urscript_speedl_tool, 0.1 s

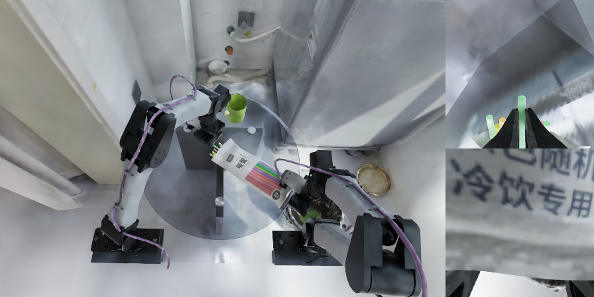R 275 839 238, -10 99 8, 62 0 79, 71. L -25 833 449, 6 100 -8, 61 2 79, 4. Camera 859, 2 89 45, 100 -2 0

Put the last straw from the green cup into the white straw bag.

speedl(in_tool([0.000, 0.000, 0.000, 0.00, 0.00, 0.00]), a=5) # right
rq_move(55) # right
speedl(in_tool([0.002, 0.001, -0.004, -0.02, 0.03, -0.03]), a=5) # left
rq_move(255) # left
